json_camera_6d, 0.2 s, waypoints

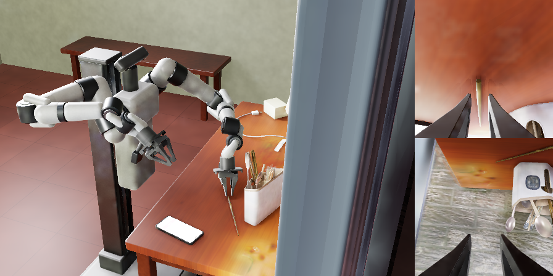R -120 74 1680, 70 72 1, 39 -38 84, 29. L 80 204 1912, 5 100 7, 99 -6 11, 18. Base. Camera 1133, 0 -87 -49
{"right": {"position": [-0.120, 0.074, 1.680], "rotation": [-0.603, 0.582, 0.546, 0.388, -0.384, 0.838], "gripper": 0.029}, "left": {"position": [0.080, 0.204, 1.912], "rotation": [-0.112, -0.063, 0.992, 0.992, -0.062, 0.108], "gripper": 0.018}, "base": [0.000, 0.000, 0.000]}

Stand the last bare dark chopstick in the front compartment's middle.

{"right": {"position": [-0.120, 0.074, 1.680], "rotation": [-0.602, 0.583, 0.546, 0.387, -0.385, 0.838], "gripper": 0.029}, "left": {"position": [0.082, 0.209, 1.915], "rotation": [-0.114, -0.069, 0.991, 0.992, -0.065, 0.110], "gripper": 0.020}, "base": [0.000, 0.000, 0.000]}
